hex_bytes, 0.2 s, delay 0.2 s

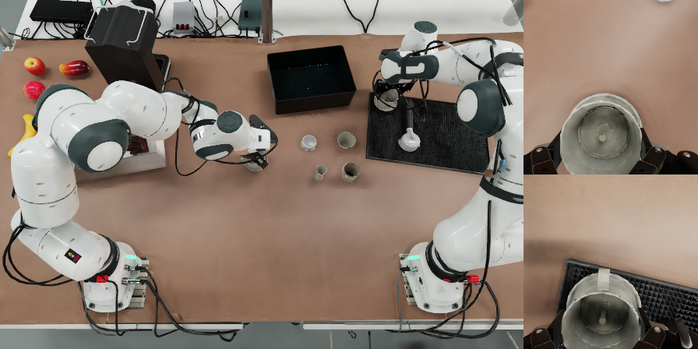R 489 1138 831, -1 100 0, 100 1 9, 76. L -37 1153 570, 18 97 16, 67 0 -74, 76. Camera 1187, -1 92 40, 100 1 0

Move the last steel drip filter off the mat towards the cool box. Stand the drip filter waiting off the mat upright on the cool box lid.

8047FF7008008008009838227C66D88137FD7E6998
